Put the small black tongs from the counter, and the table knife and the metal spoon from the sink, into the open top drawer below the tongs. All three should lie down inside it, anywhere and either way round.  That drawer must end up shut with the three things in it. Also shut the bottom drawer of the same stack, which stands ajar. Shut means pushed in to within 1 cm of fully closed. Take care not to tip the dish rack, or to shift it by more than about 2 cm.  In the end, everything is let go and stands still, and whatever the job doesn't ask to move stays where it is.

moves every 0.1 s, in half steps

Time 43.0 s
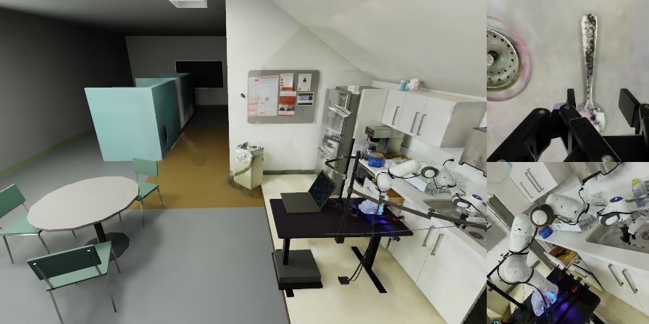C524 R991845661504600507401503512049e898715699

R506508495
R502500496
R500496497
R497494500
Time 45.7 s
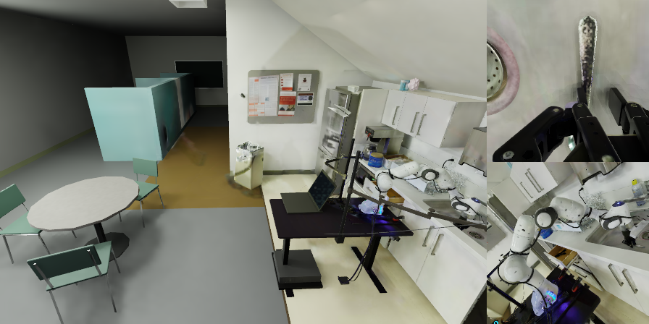C524 R990853661502600506400501510029e900720698

R520518496500496494500
R514514495
R507512496
R503512497
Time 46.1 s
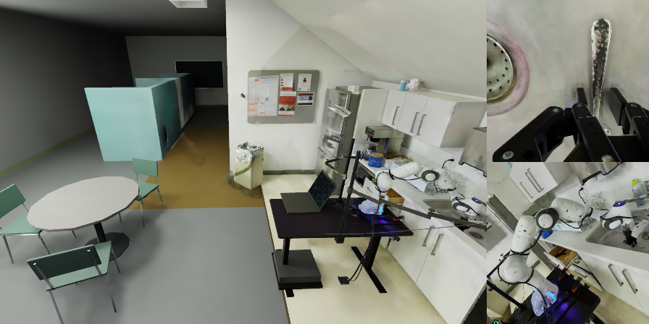C524 R992854661504600506400503508030e901722697

R500500500
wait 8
R498504501
R498508501
R498508501
R498508501
R498508501
R498508501
R498508501500500500470
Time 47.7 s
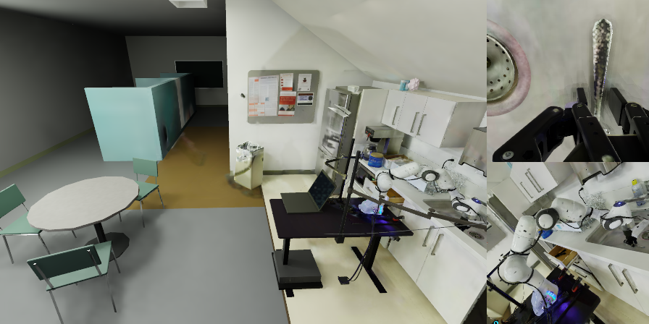C524 R992854660504600507400503508028e901722697

R498508501500500500470
R498508501500500500474
R500508500500500500484
R497508500500500500486
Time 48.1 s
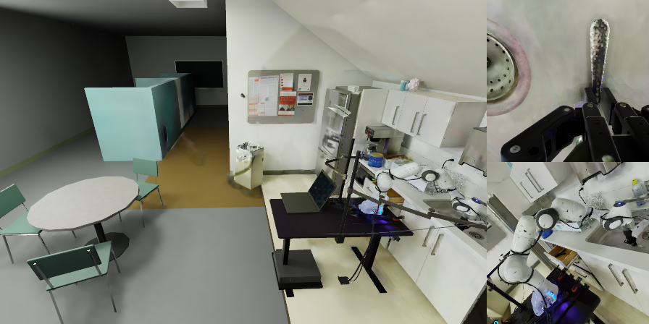C524 R992854660504600507400503508013e900721697

R497508500500500500486
R497508500500500500486
R497508500
R497508500
R497508500
R497508500
R497508500
R497508500
R497508500
R497508500
R497508500
R497508500
R497508500
R497508500
R497508500
R497508500
R497508500
R497508500
R497508500
R497494500
R497480500
R487446501
R477414504
R446372508498504501490
R414338514
R382320532497506503490
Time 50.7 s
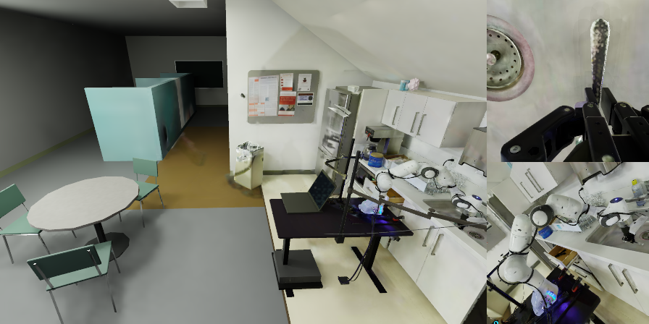C524 R990842660506600506400505508013e896712699

R359316548498508504490
R350334583498508504490
R349354613498508504490
R358384645497508503490
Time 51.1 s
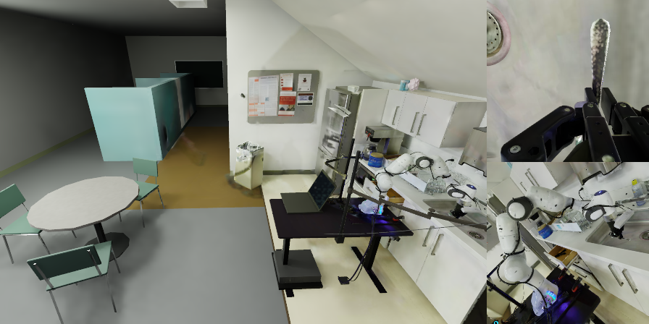C524 R976822670505600506401504509013e882691705

R370410661496508501490
R379430669496510501490
R386442671497510500490
R393448670497510500490
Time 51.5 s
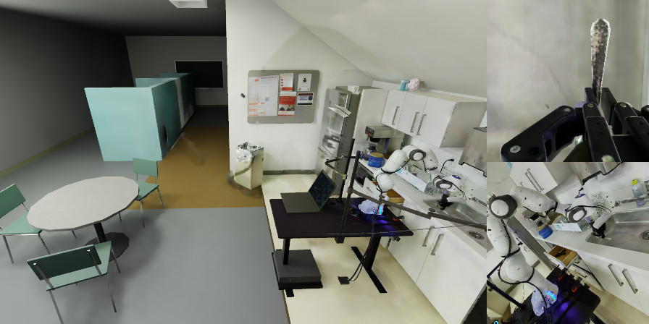C524 R963815696504600504401503510013e868679715

R398448666499508498490
R401448663499508498490
R403448659499510498490
R406450657497510497490
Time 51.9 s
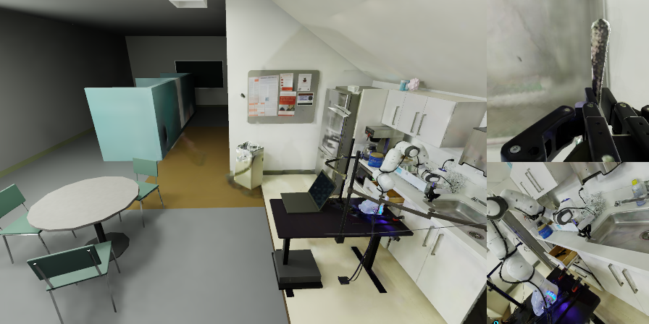C524 R953811722503600504401503511013e857674721

R407450655497510497490
R409452654497510497490
R409454651497510497490
R412454648497508497490
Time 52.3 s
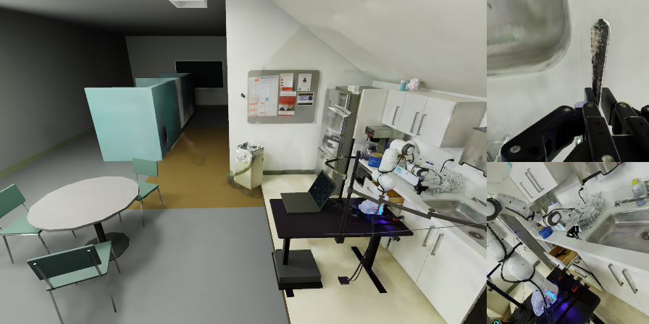C524 R942806749504600503401503512013e848671726

R412456646497508497490
R412460643497510497490
R412466640497510500490
R406482635497510500490
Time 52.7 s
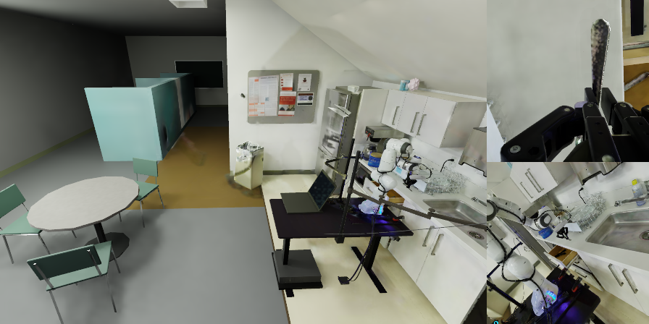C524 R932803775505600504401505513013e842670729

R403496629496510501490
R399518622494510500490
R400538616494512500490
R403556605494512500490
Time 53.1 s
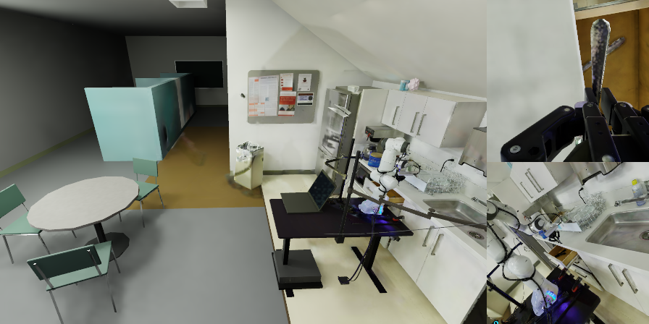C524 R917806797505600502401505514013e842670734

R409570593496512501490
R424566574497510500490
R439558561497510500490
R462540541497510500490
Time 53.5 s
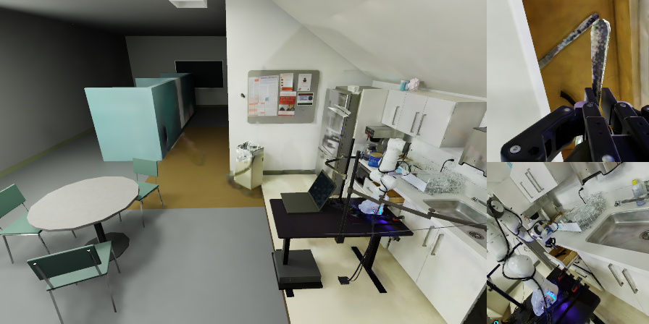C524 R904816810505600501401505516013e848673739

R478524527497510500490
R494510511499508498490
R503500500499508498490
R505494493497506497490
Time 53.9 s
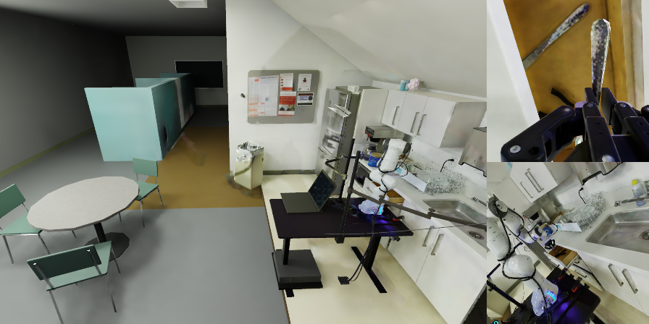C524 R901819813504600501402504517013e851674742

R505492490497506497490
R505492490497506497490
R504492489497506497490
R504492489497506497490
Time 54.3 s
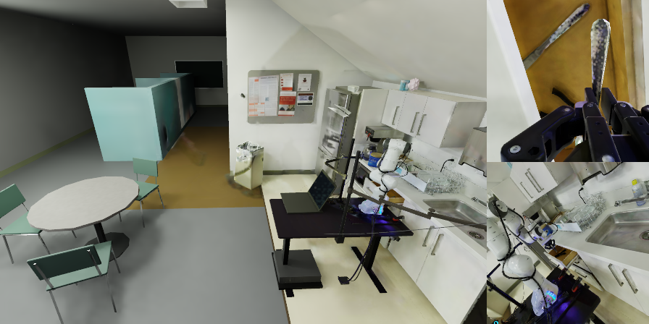C524 R902819813504600501402504518013e851674742

R502492490
R501492492
R499492493
R499494493
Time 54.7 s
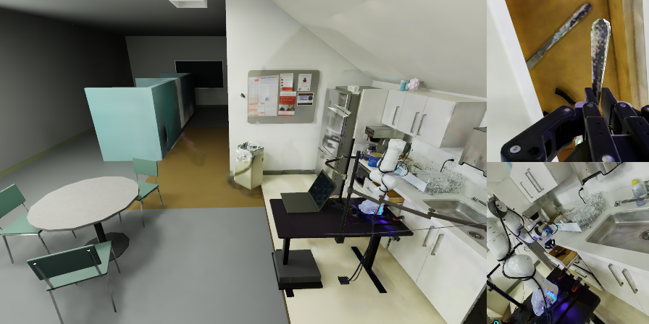C524 R902818813506600501402505520013e851674742

R498496491
R496500490
R495500491
R496502495
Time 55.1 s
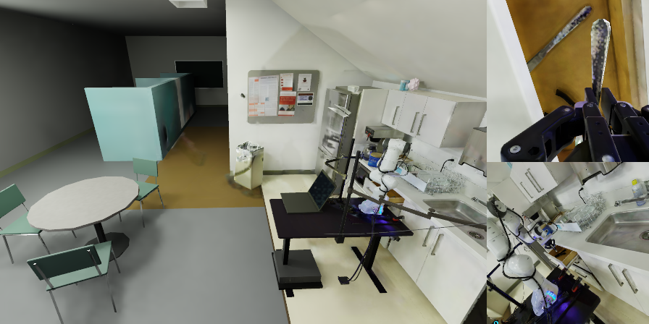C524 R902818812506600500402505520013e850674741

hold
hold
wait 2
R500514500500498500490
R498526501500496500490
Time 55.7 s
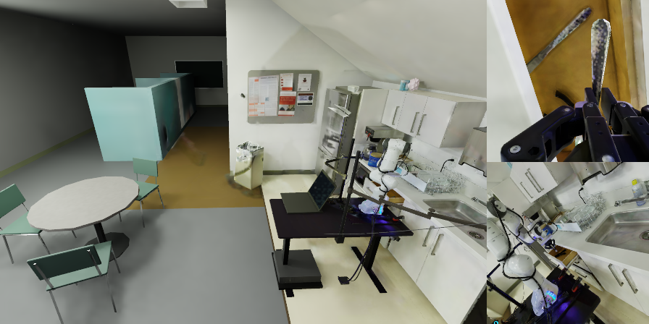C524 R902818812506600500402506519013e850674742

R496558501500492500490
R494586505501490502490
R498604513504496502490
R502612514507502502490
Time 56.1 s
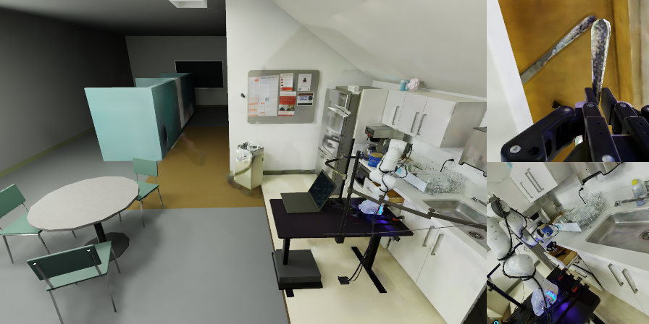C524 R901827810507600497402508515013e855677745

R513600518512528495490
R524584522515550490490
R531568523518566484490
R532560525518572481490
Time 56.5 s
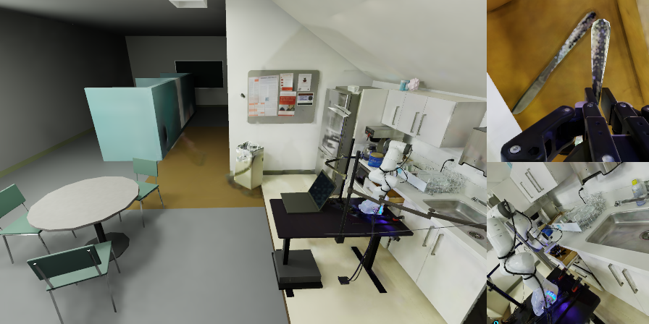C524 R904838809513599500409512539013e860682753

R531558523517572483490
R530560519517572483490
R529566518515560490490
R529572515513550497490
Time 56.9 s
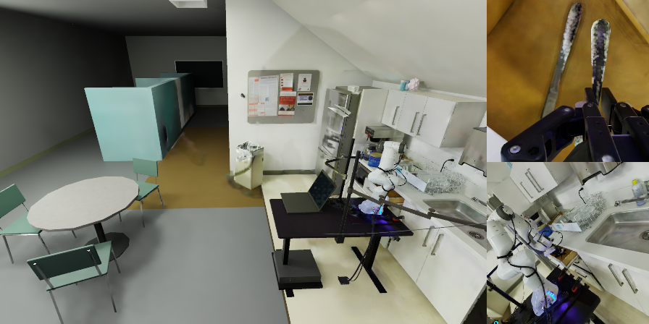C524 R906843810521598500429515569013e856687764

R529576512513542502490
R532578509514540504490
R529570509514532504490
R523562509511526504490
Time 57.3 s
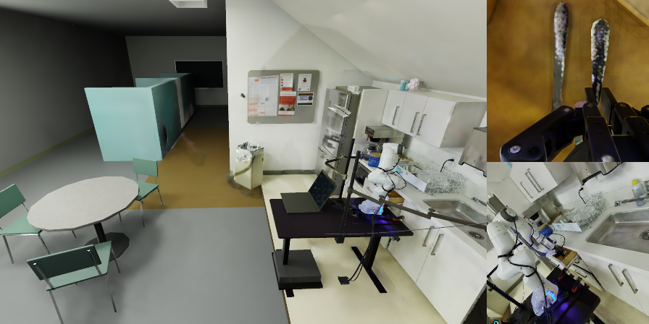C524 R909851810520598501444511582013e858692770

R518546508508516503490
R514532509507510502490
R511524512506506500517
R508520512506504500517
